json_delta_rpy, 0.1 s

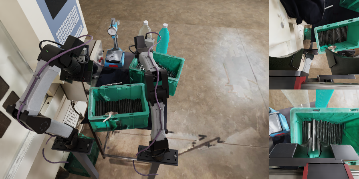R 533 -115 150, 73 -18 -66, -23 -97 1, 23. L 199 176 301, 47 2 -88, 2 -100 -1, 87. Camera -326 -149 956, 61 8 -79, 13 -99 0

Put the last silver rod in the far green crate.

{"right": {"position": {"x": -0.2, "y": 0.4, "z": 2.3}}}
